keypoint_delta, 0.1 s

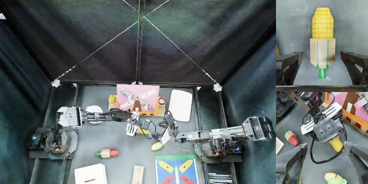R 115 1052 274, -77 52 37, 59 36 73, 69. L 19 1216 320, 25 97 -6, -24 0 -97, 69. Camera 1244, 2 90 43, 100 -3 0

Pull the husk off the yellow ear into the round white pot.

R500500500500500500500500500 L500498501501500500501500500
